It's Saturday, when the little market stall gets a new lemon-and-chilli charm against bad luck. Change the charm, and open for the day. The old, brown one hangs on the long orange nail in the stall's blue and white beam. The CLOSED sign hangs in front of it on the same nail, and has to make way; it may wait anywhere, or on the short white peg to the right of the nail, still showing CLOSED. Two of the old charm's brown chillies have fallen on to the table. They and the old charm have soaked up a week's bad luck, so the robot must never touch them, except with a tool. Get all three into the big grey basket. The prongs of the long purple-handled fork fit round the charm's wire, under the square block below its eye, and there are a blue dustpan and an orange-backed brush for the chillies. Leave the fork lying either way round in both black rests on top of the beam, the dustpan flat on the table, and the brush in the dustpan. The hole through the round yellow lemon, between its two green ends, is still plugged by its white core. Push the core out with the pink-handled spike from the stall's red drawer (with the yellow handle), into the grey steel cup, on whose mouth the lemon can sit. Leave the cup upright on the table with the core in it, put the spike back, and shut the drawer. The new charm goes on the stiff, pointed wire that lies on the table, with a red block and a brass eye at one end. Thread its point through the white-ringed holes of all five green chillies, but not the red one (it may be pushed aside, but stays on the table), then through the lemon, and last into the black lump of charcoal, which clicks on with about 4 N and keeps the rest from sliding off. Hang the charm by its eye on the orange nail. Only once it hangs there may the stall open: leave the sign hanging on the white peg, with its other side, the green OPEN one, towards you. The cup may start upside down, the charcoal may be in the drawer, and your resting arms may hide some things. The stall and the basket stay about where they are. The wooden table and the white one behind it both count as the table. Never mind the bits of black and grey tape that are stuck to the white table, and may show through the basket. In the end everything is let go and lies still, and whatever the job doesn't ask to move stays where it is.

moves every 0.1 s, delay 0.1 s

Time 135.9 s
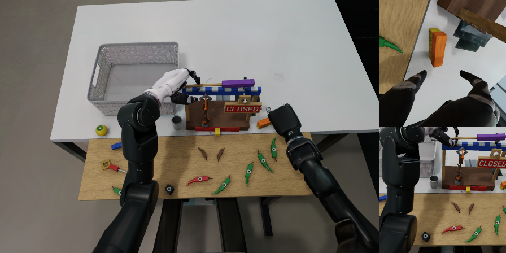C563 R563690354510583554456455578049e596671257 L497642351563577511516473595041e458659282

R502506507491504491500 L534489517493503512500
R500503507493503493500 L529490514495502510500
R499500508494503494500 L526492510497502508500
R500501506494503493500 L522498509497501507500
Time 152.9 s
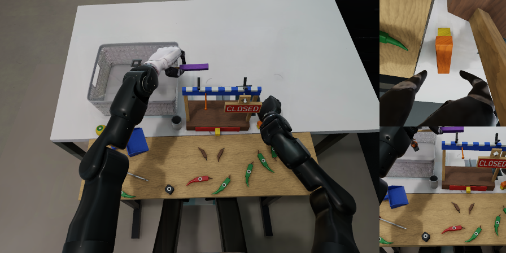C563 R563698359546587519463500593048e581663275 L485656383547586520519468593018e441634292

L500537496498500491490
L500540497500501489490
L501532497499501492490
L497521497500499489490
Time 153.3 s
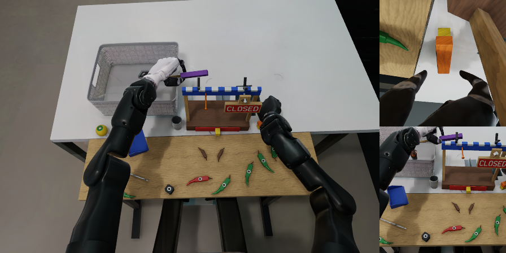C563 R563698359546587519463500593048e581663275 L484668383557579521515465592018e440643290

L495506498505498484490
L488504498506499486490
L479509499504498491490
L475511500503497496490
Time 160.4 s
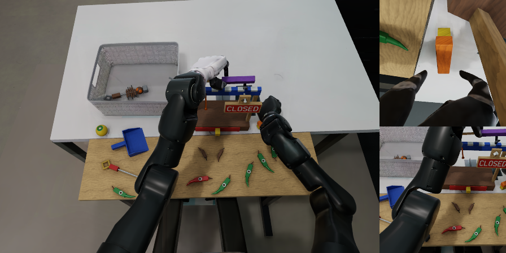C563 R563698359546587519463500593047e581663275 L517643360547588508521480596017e471644285

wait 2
L500503500
L499506500500499500490
L499508500
L500508500500498500490
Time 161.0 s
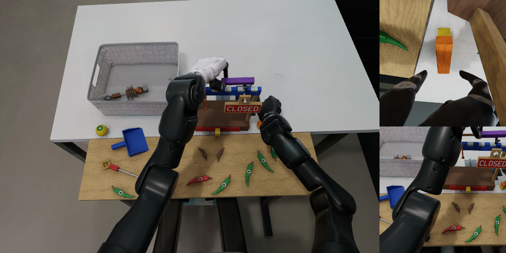C563 R563698359546587519463500593047e581663275 L517645359546588508521480596017e471645285

L500508501e508506495
L500505501e509505495
L503502499
L503501499
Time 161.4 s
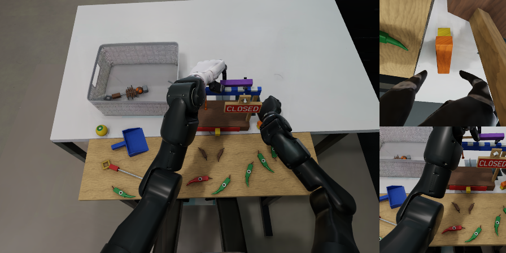C563 R563698359546587519463500593047e581663275 L516647359545589509519481596017e473646283

hold
hold
L500500501500499500524
L500500501500499500524
L500500500500500500514
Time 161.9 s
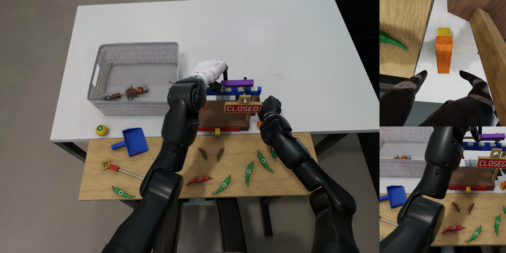C563 R563698359546587519463500593047e581663275 L517647359546588509519480596024e474647283

hold
hold
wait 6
L494486499
L488471498
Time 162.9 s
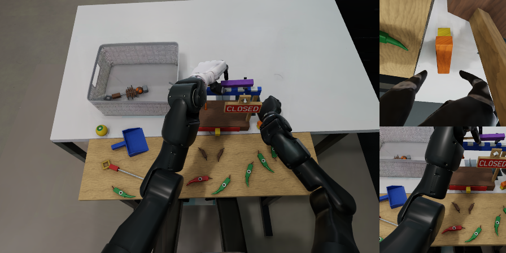C563 R563698359546587519463500593047e581663275 L517647359546589508520481596031e473646283

L475470501502498498500
L466475503504497497500
L464486503503497497500
L463496503501498497500
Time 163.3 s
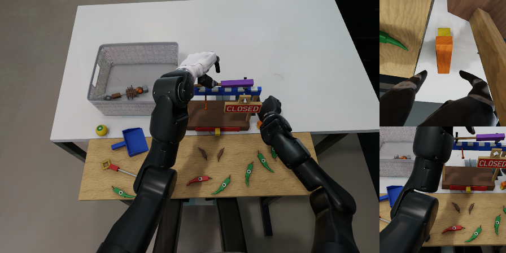C563 R563698359546587519463500593047e581663275 L508637359548587512517478596031e469645285

L461501502501498497500e485512501
L458503503502497497500e485514499
L473504501501497498500
L472506500500497499500
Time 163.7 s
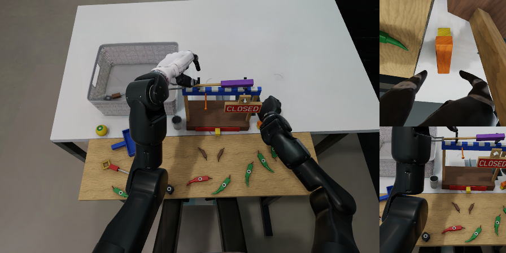C563 R563698359546587519463500593047e581663275 L495636359551585515513475596031e463649286

L467506500501498498500
L460507501502497497500
L470507501500497498500
L472510499500497499500
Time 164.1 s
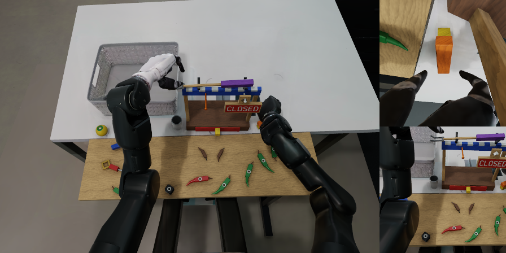C563 R563698359546587519463500593047e581663275 L483638360553583519509472596031e457653285

L469511497500497499500
L462515497500496498500
L469513499499496499500
L474518498499496499505
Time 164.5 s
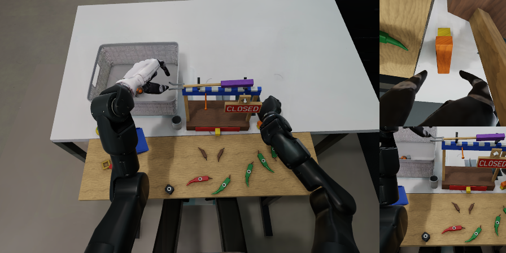C563 R563698359546587519463500593047e581663275 L472641359554581522505471596031e450658284

L475522496499496498505
L471527495498496498500
L478521496498497499500
L480521495499497499500
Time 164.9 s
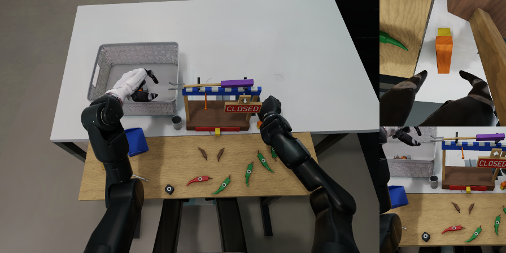C563 R563698359546587519463500593047e581663275 L464649357555580522500474596034e446664281

L479525494499496499500
L474530493498495499500
L481524494498497499500
L482522493497497499500
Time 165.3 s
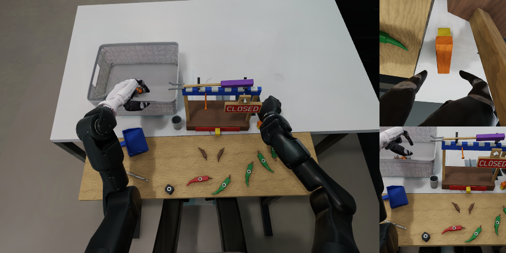C563 R563698359546587519463500593047e581663275 L456658355555580523494476597034e443670277

L480525492497496499500
L476529490497495499500
L483522492498496499500
L483522492497496499500
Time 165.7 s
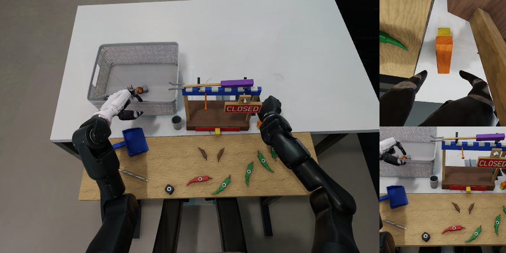C563 R563698359546587519463500593047e581663275 L449666352556580523489479597034e440676273

L480524490497496499500
L476528488496495499500
L482522491497496500500
L483521491497496500500
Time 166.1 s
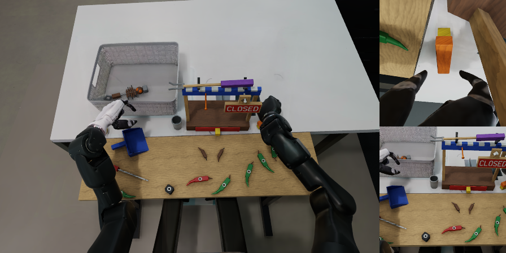C563 R563698359546587519463500593047e581663275 L442675349556580523483484597034e438681268

L479523489496495499500
L475527487495494499500
L482520490496496499500
L483520489496496499500
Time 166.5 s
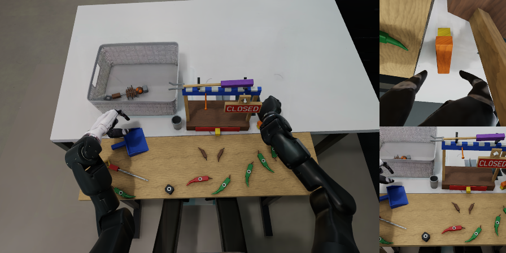C563 R563698359546587519463500593047e581663275 L435684345555580522477490597034e436684264

L480522488496495499500
L478524487495495499500
L482520489496496499500
L487517492497496500500
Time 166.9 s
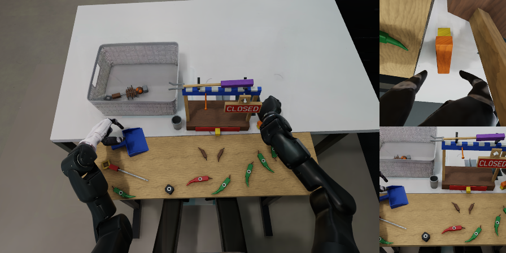C563 R563698359546587519463500593047e581663275 L428691341555581521471495596034e434687260

L490515494498497500500
L492514494498498499500
L493512495
L494509497499498500500
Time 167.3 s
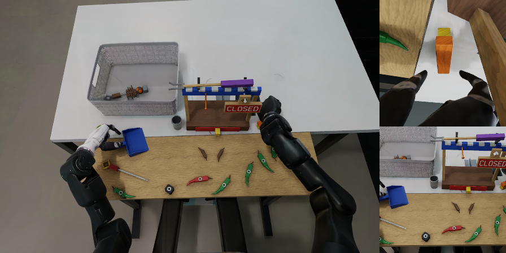C563 R563698359546587519463500593047e581663275 L425696338555581520468498595034e433689257

L494508497
L495507497499499500500
L495507497
L495507498499499500500
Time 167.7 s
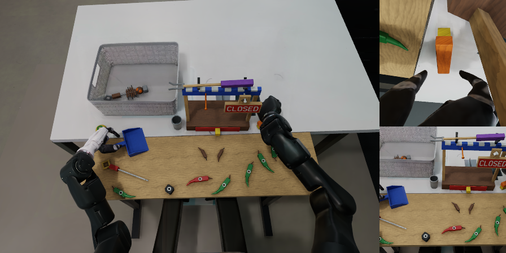C563 R563698359546587519463500593047e581663275 L423699337555581520466499594034e432690255

L496505499
L498502499
hold
hold
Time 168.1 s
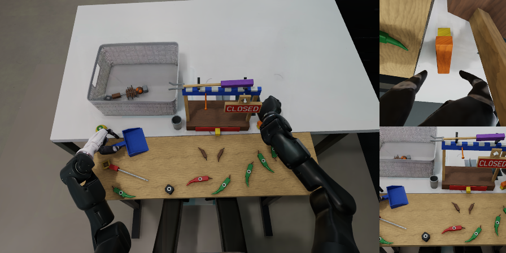C563 R563698359546587519463500593047e581663275 L423701337555581520466500594034e432691255

hold
R500506500 L497506500
R500510500 L496510500
R499513499 L496512499
R499509499 L498508499
R500509498 L499506499
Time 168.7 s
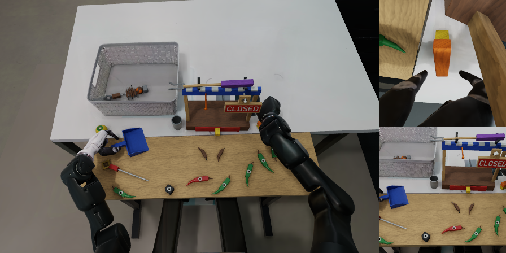C563 R563700359547586519462500593047e580664275 L421704337554581520465500594034e432691254

R500508499 L501506500
R500510499 L501508500
R500510499 L502508500
R500510499 L503508499
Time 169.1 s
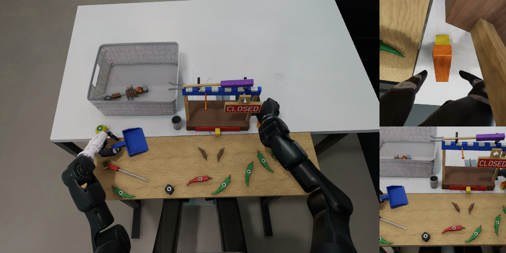C563 R563703359546586519462500593047e580665275 L421706337554582520465500594034e432692253

R500508499 L502505500
R500505498499500500460 L503503500500500500464
R500503499499500500460 L503501500500500500464
R500502499500500500483 L503501500500500499490
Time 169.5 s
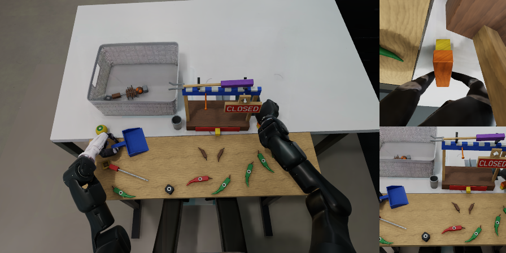C563 R563705359547586519462500593021e579665275 L421708337554582520465500594015e432692252

R500501499500500500483 L502501500500500499490
R499502499500500500483 L502500500500500500490
hold
hold
hold
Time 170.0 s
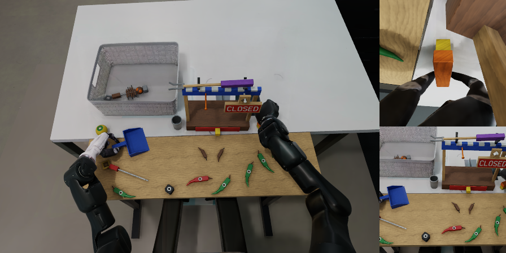C563 R563705359547586519462500593021e580665275 L421708337554582520465500594015e432692252

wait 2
R500484494500496501490 L507483499500502500490
R501467488500493501490 L514467499500505500490
R504471484502490500490 L525473500501509501490
R505484481504489500490 L533485502502511502490
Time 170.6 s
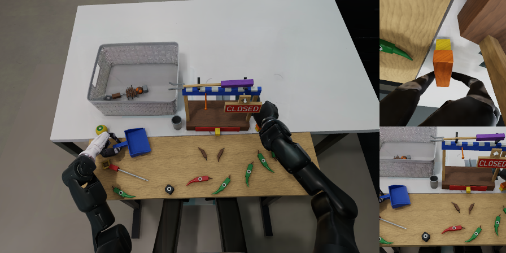C563 R560700355543587522455500590021e584665272 L425703335555582517469501595015e433692253

R502497479502489500490 L534496499501511501490
R499501477500488500490 L537499498500512501490
R495498478501487500490 L538499498500512501490
R495496480502488500490 L537499497500512501490e501501499
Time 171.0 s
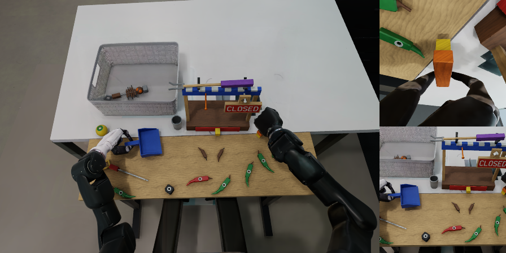C563 R558697347538587531441497580021e592665266 L437701335554583510483500599015e436691254

R492497482501488499490 L537499498500512501490e498500499
R488497483501487499490 L535501497500512502490
R487496486501487500490e514488496 L530500498501510501490
R484496487501486499490e513484500 L532502498501510501490
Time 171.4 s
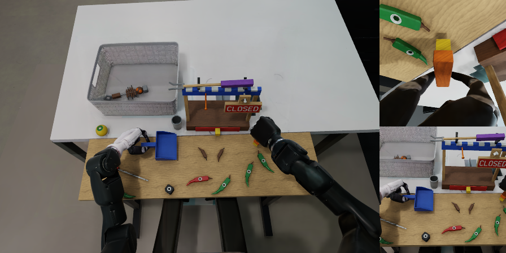C563 R553697340531587538427496568021e597664262 L452701334554584500499500600015e438691254

R482495489501485497490 L537506498500511501490e503499501
R485491495502488499490 L528504499500508500490e497499502
R481492495502487499490 L515511500500504500490
R476494492501483498490e504481511 L508518501
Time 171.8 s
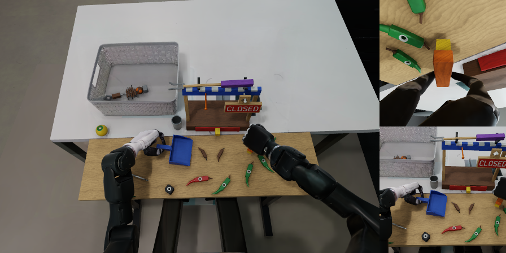C563 R546698334524587543415497553021e600660262 L464704333553585494512500599015e440692254

R470494491501480499490e502476515 L506513500
R473491494502481498490 L503506498
R485490500502489498490
R485492500502491499490 Le493500499
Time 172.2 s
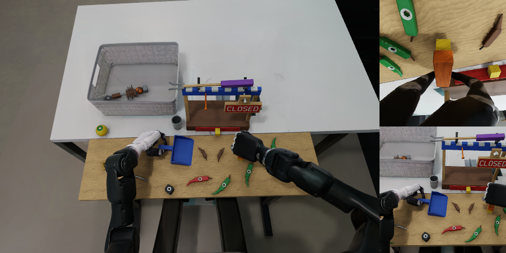C563 R535699330514587547405499531021e601655266 L465707333553585494511500599015e440692253

R482494497501488499490e498479515 Le492500499
R482495496501488499490e498475516 L498501500
R490491503502493499490 L497501500
R497494507503498499490
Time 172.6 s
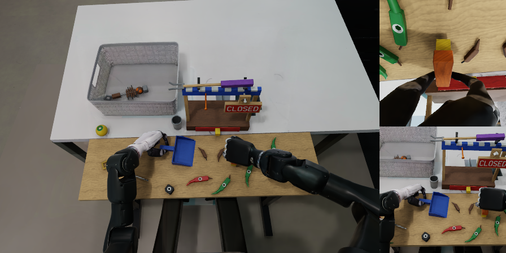C563 R528700326507588548401500515021e600651269 L467707333553585493513500599015e439692253

R498501505502498500490
R498505502e499488507
R499505502e499486508
R500501504502498498490
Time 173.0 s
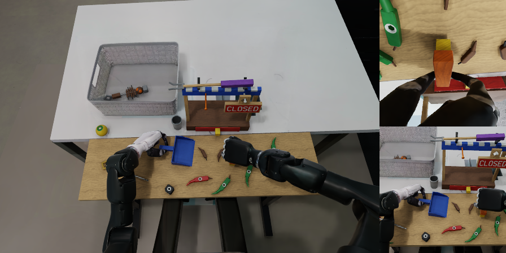C563 R526702326505588548401499513021e599649271 L466707333553585494512500599015e439692253

R500498506
R499500505502499500490
R498500504e498492505
R500499503e499491505
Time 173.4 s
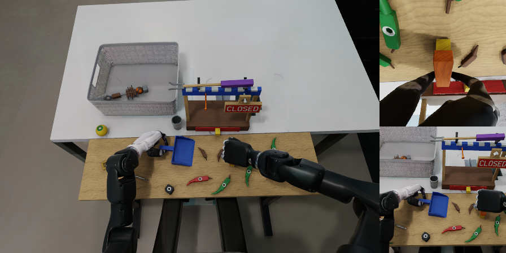C563 R526704326505587549401500512021e599647272 L466707333553585494512500599015e438692253

R500495504
R500494505
R500494505
R500495504
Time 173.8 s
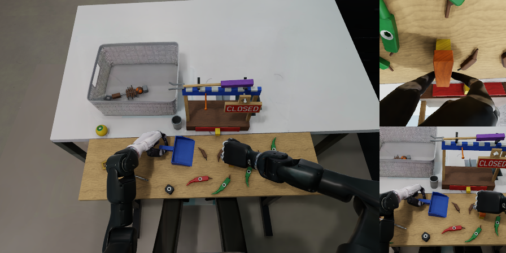C563 R526704326506587549401500511021e598646273 L466708333553585494512500599015e438692253

R500496503
R500498502
hold
hold
